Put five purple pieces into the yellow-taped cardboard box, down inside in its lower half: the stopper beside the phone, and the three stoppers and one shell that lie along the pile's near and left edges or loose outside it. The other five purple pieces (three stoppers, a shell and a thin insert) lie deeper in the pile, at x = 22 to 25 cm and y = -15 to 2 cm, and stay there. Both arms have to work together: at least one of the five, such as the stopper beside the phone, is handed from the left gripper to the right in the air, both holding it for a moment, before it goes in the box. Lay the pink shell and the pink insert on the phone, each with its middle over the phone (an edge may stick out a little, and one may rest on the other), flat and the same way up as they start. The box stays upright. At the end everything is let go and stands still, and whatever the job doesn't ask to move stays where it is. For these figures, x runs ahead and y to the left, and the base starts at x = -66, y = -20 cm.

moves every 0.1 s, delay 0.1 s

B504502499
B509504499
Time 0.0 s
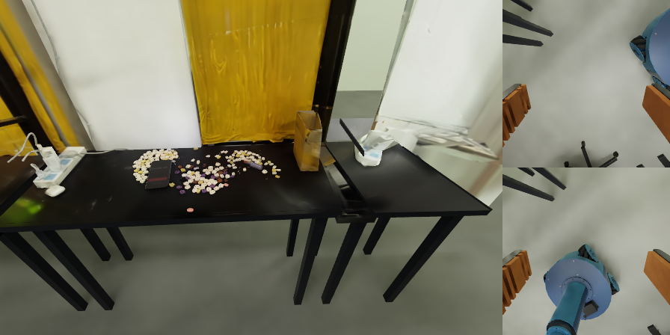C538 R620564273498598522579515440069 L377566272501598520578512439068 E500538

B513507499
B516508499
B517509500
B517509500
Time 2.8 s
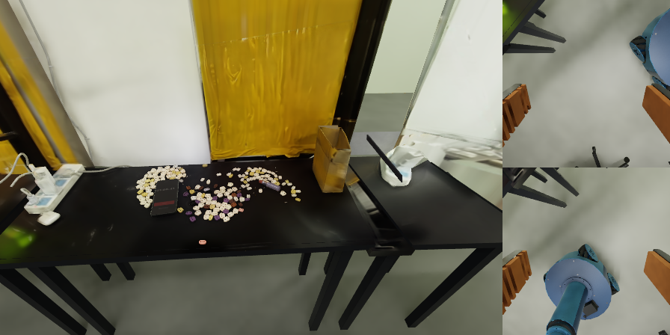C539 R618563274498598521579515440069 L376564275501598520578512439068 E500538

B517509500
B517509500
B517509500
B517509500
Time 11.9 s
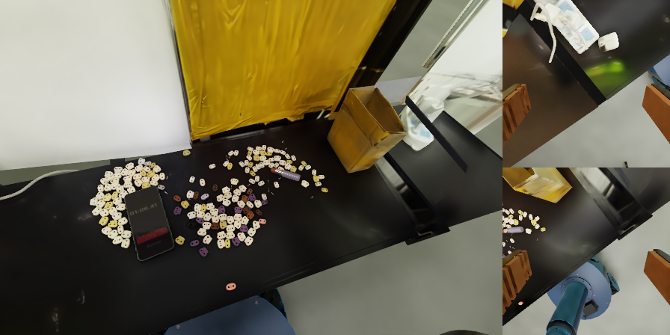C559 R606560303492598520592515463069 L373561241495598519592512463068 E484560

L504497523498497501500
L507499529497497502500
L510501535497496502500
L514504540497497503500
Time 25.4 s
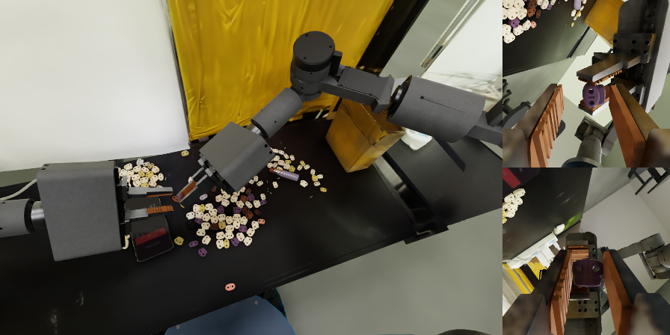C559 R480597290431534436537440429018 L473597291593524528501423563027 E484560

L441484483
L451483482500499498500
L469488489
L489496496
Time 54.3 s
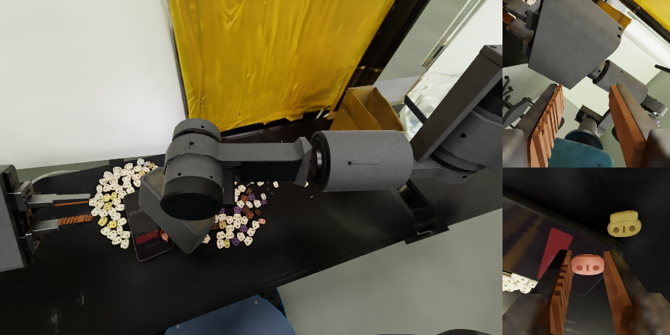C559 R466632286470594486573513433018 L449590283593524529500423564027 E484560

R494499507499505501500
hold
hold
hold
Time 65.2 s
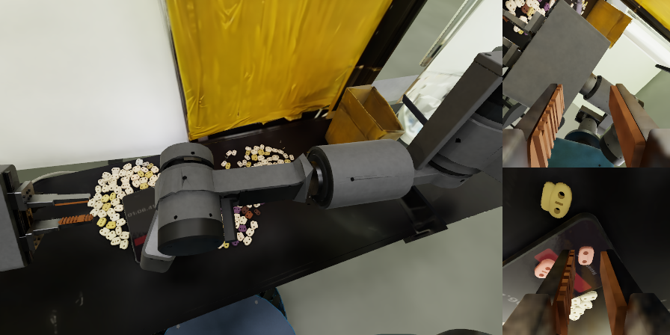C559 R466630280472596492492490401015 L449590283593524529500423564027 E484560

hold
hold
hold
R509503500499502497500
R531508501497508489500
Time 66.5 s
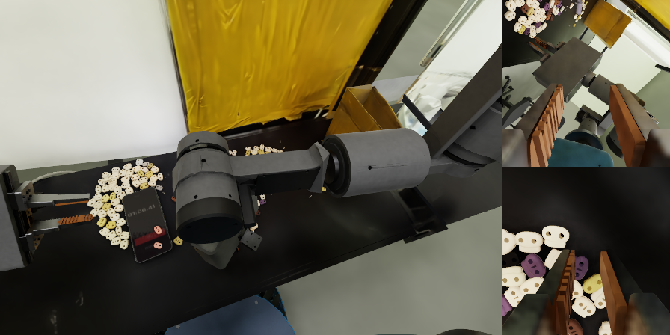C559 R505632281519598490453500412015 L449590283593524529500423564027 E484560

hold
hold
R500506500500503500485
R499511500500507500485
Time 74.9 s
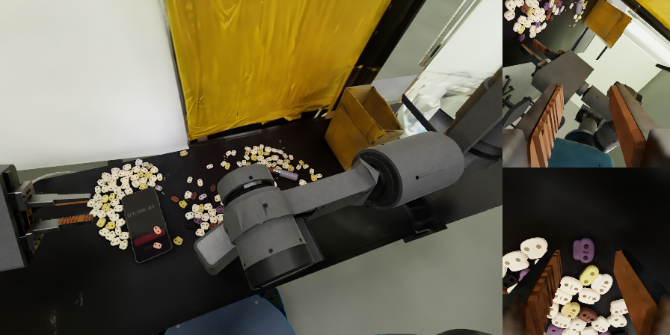C559 R505633277500600500424500435032 L451591283593524527501423564027 E484560

hold
R501505500500501500491
R502508500500503500491
R502509500499503499500
R502510501499503500500
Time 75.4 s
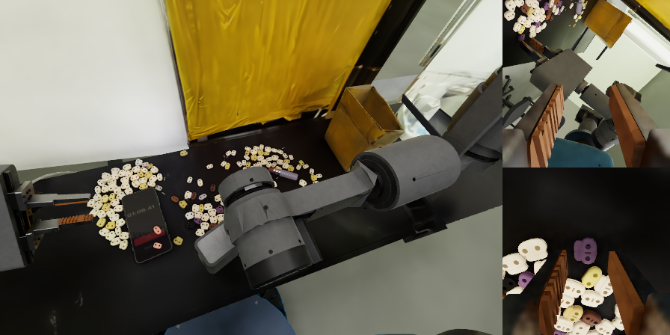C559 R505635278500600500422500437024 L451591283593524527501423564027 E484560

R501510500
R500509500
R500506500
R500504499
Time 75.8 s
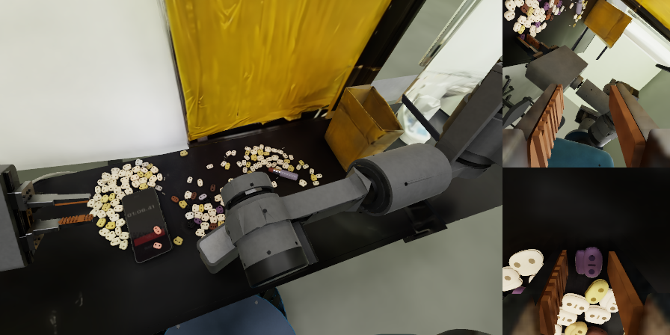C559 R506638278500600500421499439024 L451591283593524527501423564027 E484560

R500503499
R500502500500500499487
R500501500500500499487
R500500500500500500495
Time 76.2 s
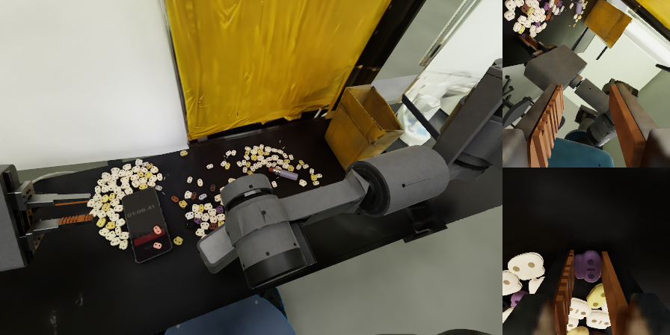C559 R506639278500600500420500440014 L451591283593524527501423564027 E484560

R500500500
R499501502
hold
R500501500500500500507
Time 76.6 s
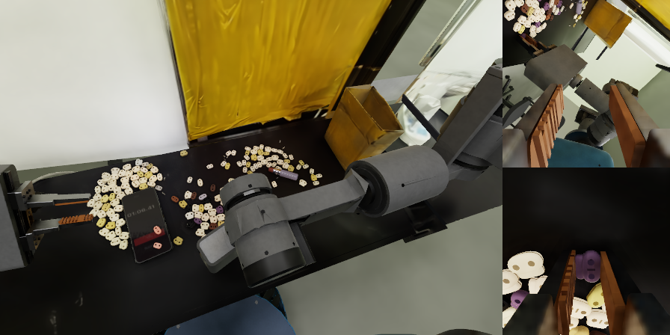C559 R506639278500600500420500440014 L451591283593524527501423564027 E484560

R500501500
R500494499
R500488499
R500487500
R500487501
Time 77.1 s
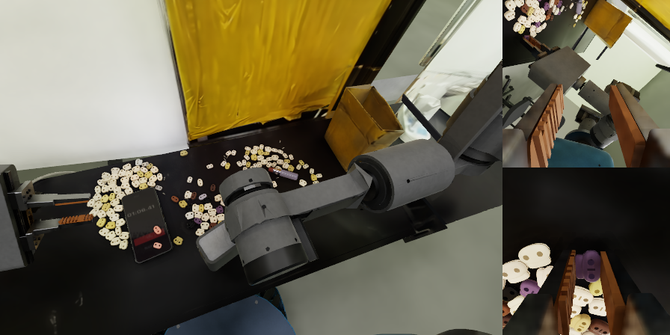C559 R506636279500600500420500440014 L451591283593524527501423564027 E484560

R500493501
hold
hold
hold
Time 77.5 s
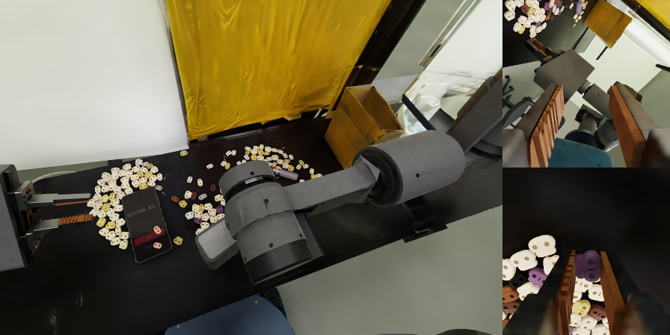C559 R506633279500600500420500440014 L451591283593524527501423564027 E484560

R505499514502505498500
R521492553505521495500
R543478595509539493500
R567459621511554494500
R587439623511564497500
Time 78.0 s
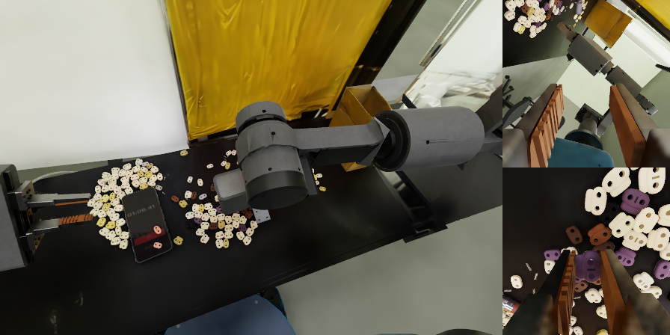C559 R523624314511599509401512490014 L451591283593524527501423564027 E484560

R601424609510567501500
R604420582508564506500
R595426554506556510500
R575442531504543510500
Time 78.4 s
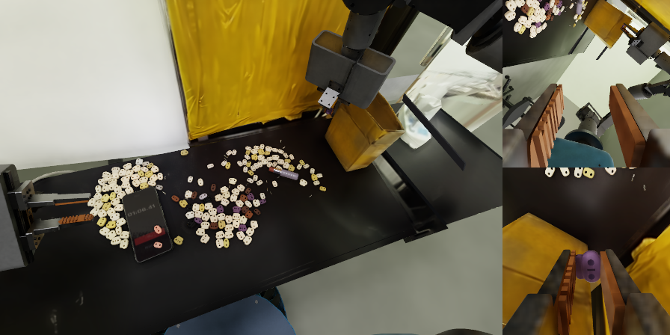C559 R561595350514599508429505570014 L451591283593524527501423564027 E484560

R545466514501525507500
R517488504500509503500
R503498501
hold
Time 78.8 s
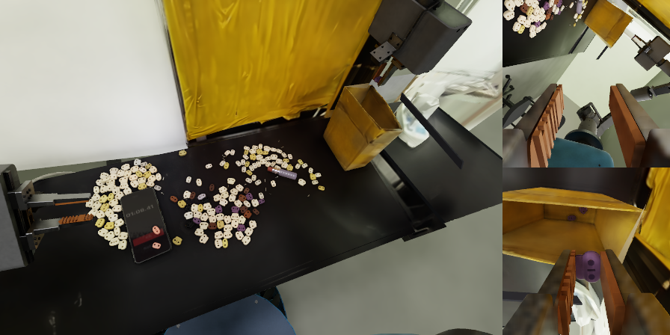C559 R578582356508599507456498590014 L451591283593524527501423564027 E484560

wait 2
R502517500499502502500
R507552497497507505500
R511575491495511507500
R511561488495510505500
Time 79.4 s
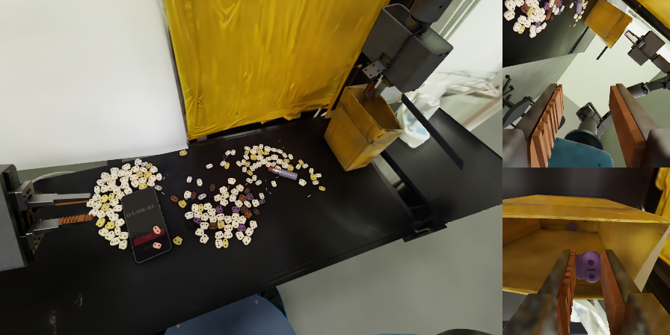C559 R579596355504600504462498592014 L451591283593524527501423564027 E484560

R506526493497504502500
R502505499
hold
hold
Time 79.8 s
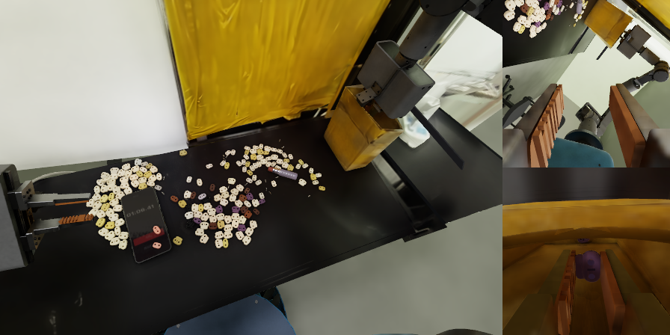C559 R582607352501600499468501595014 L451591283593524527501423564027 E484560

hold
R500500500500500500514
R500500500500500500511
hold
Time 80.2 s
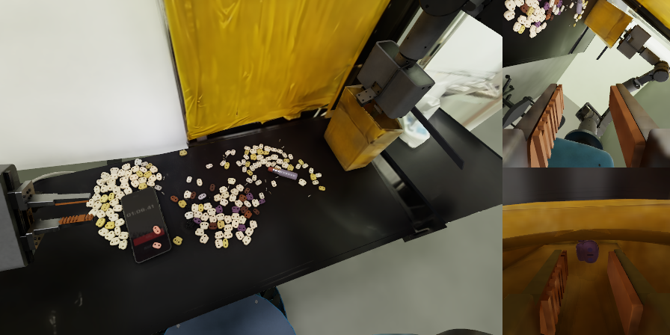C559 R582607352501600499468501595026 L451591283593524527501423564027 E484560

hold
hold
hold
hold
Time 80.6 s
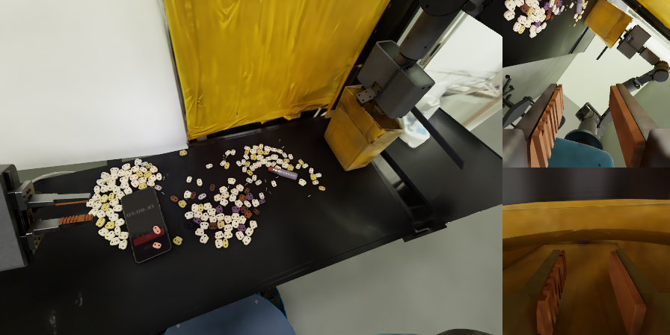C559 R582607352501600499468501595026 L451591283593524527501423564027 E484560

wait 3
R497484504502500498500
R491445511506499494500
R488417511508499491500
R489431504506499493500
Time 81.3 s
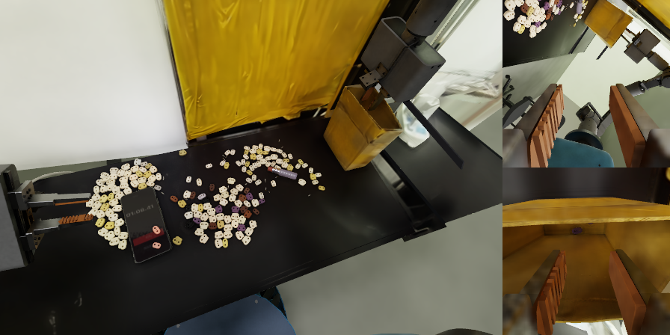C559 R578587355508600506467497594026 L451591283593524527501423564027 E484560

R494470500503499497500
R497494500
hold
hold
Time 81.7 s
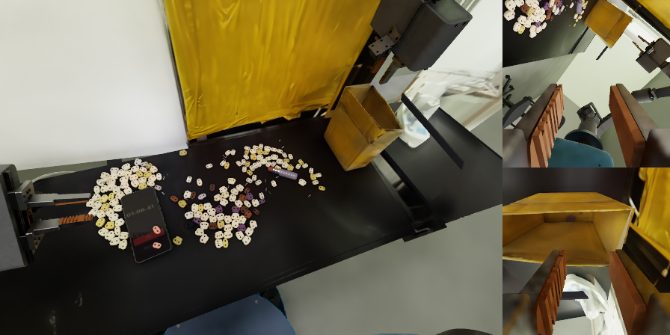C559 R576579355510599509466495594026 L451591283593524527501423564027 E484560

hold
R494507499500497498500
R475528494500488492500
R450553483500476487500
R428572466500466485500
R412582444499458488500
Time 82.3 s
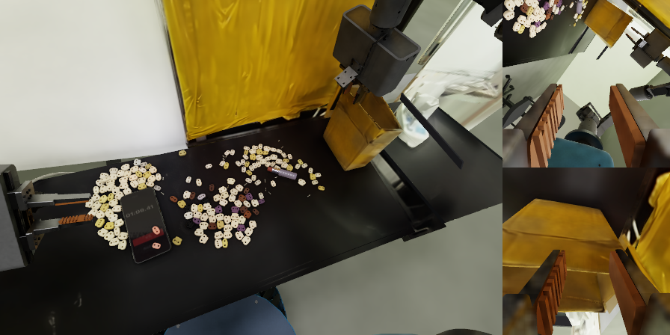C559 R562595350521597514444501583026 L451591283593524527501423564027 E484560

R405581420498454494500
R408570400496454501500
R419553392494459506500
R441532405494469508500
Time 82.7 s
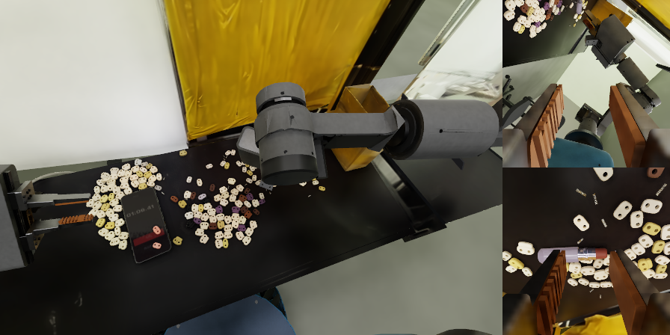C559 R523626314514596524405506530025 L451591283593524527501423564027 E484560

R466514439496481506500
R487504476498493502500
R498501496
hold
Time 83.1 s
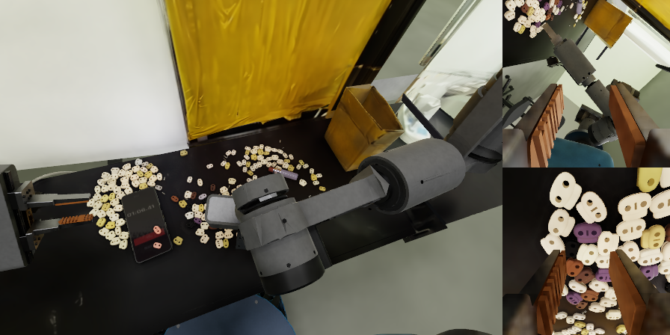C559 R510632292501598521400500506026 L451591283593524527501423564027 E484560

hold
hold
R500505501500498500475
R500510502500497500475
R500511501
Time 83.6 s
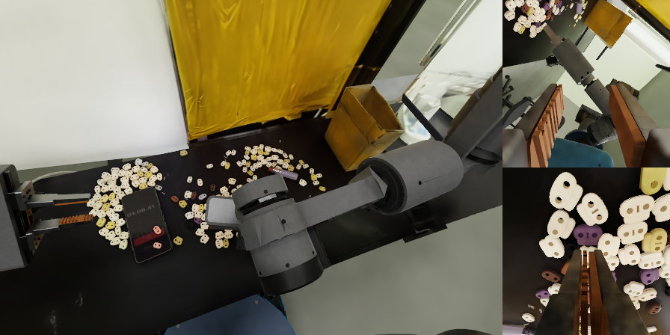C559 R510634292501598520400500503000 L451591283593524527501423564027 E484560

R500510500
R500506500
R500504500
R503502501
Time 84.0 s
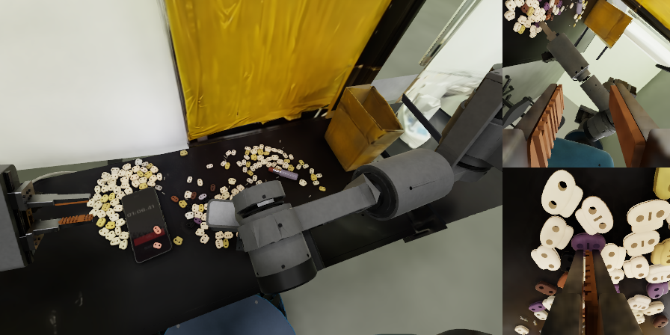C559 R510637292501598520400500503000 L451591283593524527501423564027 E484560

R507500502
R508500502
R508500502
R505500497
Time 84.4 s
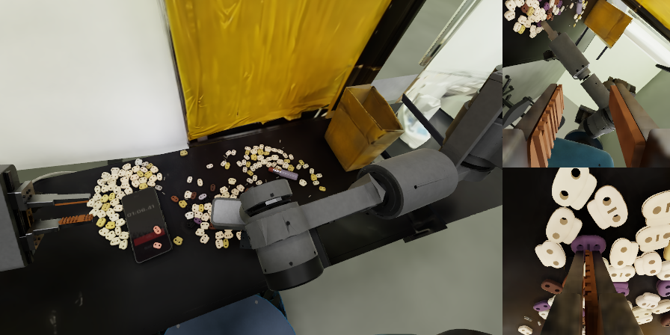C559 R512637294500598521400500503000 L451591283593524527501423564027 E484560

R501500492
R499500490
R500500490
R495500494
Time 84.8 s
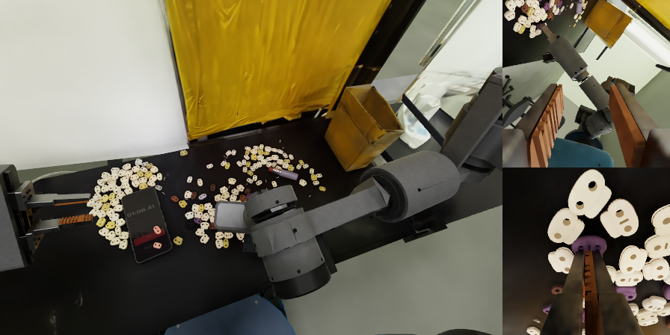C559 R513637291501598521400500504000 L451591283593524527501423564027 E484560

R490500499
R489500500
R489500500
R489500500
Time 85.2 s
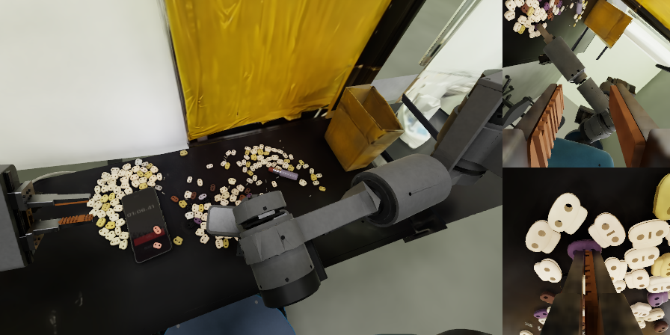C559 R510637290501598521400500504000 L451591283593524527501423564027 E484560

R488500500
R493500504
R499500508
R501500510
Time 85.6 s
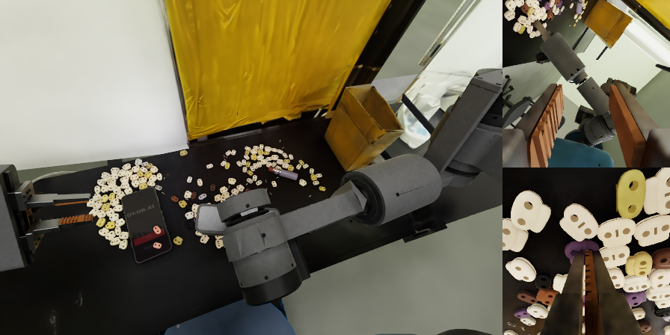C559 R506637291501598521400500503000 L451591283593524527501423564027 E484560

R500500511
R504501504
R507501497
R506500496
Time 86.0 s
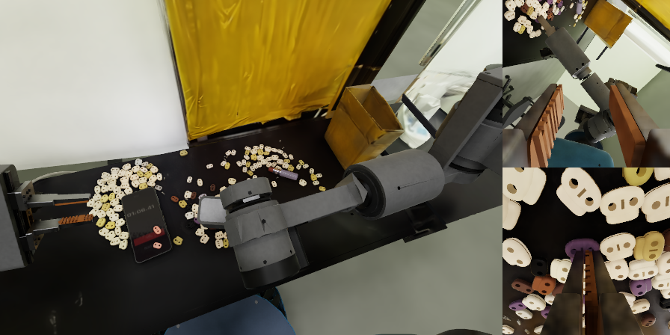C559 R507637294500598521400500503000 L451591283593524527501423564027 E484560

R505500496
R506500497
R506500497
R504500498
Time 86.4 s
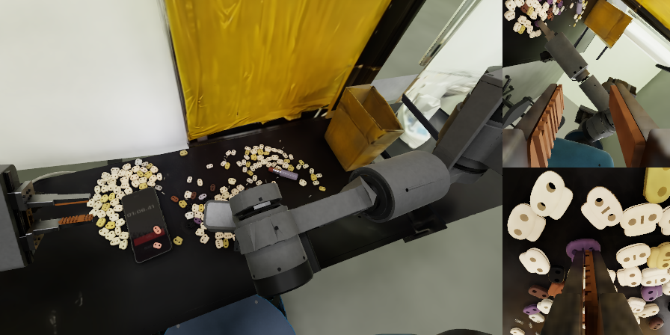C559 R509637292500598521400500503000 L451591283593524527501423564027 E484560

R502498499
R500496500
R499493498494500500540
R498491496488500501540
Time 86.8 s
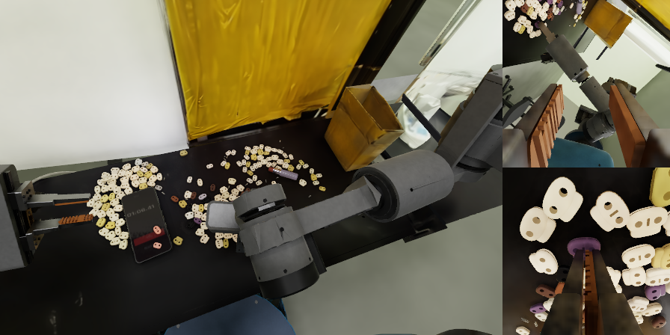C559 R510636291501598519400500503011 L451591283593524527501423564027 E484560

R499489498487501501524
R499489497487501500506
R499494499493500500500
hold
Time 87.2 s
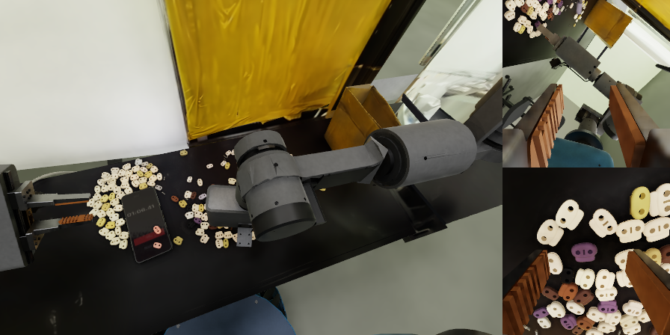C559 R510632290501600500400501503046 L451591283593524527501423564027 E484560

hold
hold
R500502502504498500460
R501504504508496500460
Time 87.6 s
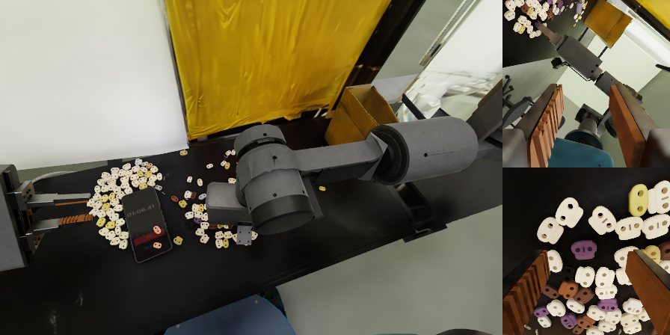C559 R510632290500600502400500502021 L451591283593524527501423564027 E484560

R501505505509496501480
R501505504509496501495
R501505504509495500500
R501505504509495500500
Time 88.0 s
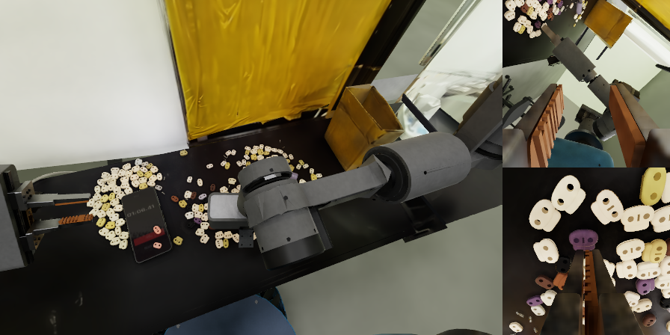C559 R510634293499599516400500495000 L451591283593524527501423564027 E484560

R500507503505498500500
R500509500
R500506500
R500504500
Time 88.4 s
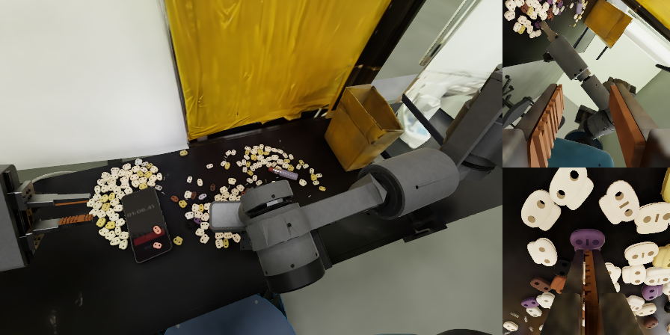C559 R510637293498598521400500493000 L451591283593524527501423564027 E484560

R503502501
R506500502
R507500503
R507500503
